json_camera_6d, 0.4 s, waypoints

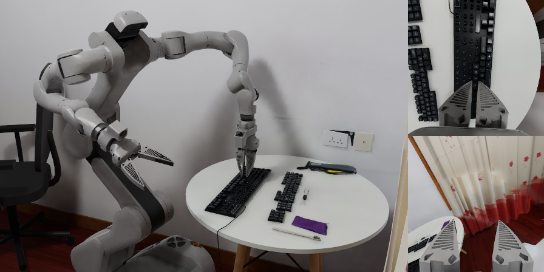R -148 121 1413, 77 51 -38, -63 51 -58, 119. L 174 156 1898, 0 94 34, -91 -14 40, 13. Base. Camera 842, 0 -94 -34
{"right": {"position": [-0.148, 0.121, 1.413], "rotation": [0.098, -0.690, -0.717, -0.630, 0.515, -0.581], "gripper": 0.119}, "left": {"position": [0.174, 0.156, 1.898], "rotation": [-0.419, 0.313, -0.852, -0.908, -0.140, 0.395], "gripper": 0.013}, "base": [0.000, 0.000, 0.000]}

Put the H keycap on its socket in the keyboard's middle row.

{"right": {"position": [-0.148, 0.121, 1.413], "rotation": [0.097, -0.691, -0.717, -0.630, 0.515, -0.582], "gripper": 0.119}, "left": {"position": [0.175, 0.162, 1.900], "rotation": [-0.419, 0.312, -0.853, -0.908, -0.141, 0.394], "gripper": 0.023}, "base": [0.000, 0.000, 0.000]}
